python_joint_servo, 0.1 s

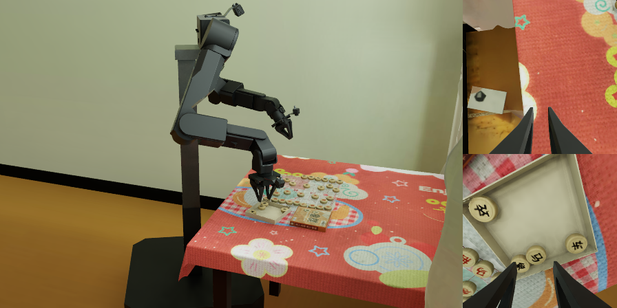R joints 25 32 -2 -101 -63 -66 54, 256 -418 53, 0 -2 -100, -91 -42 0, 38. L joints 7 -27 -44 99 25 10 -51, 472 104 111, 47 -31 -83, -54 -84 0, 16. Torso joints 0. Base. Camera -43 -1969 797, 11 93 -34, 99 -12 0
right.servo_j([0.429, 0.557, -0.039, -1.768, -1.097, -1.143, 0.950])
right.gripper.move(0.038)
left.servo_j([0.130, -0.468, -0.761, 1.722, 0.444, 0.171, -0.895])
left.gripper.move(0.016)
torso.move(0.000)
base.move(0.000, 0.000, 0.000)

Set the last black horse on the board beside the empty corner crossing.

right.servo_j([0.423, 0.529, -0.048, -1.707, -1.104, -1.120, 0.932])
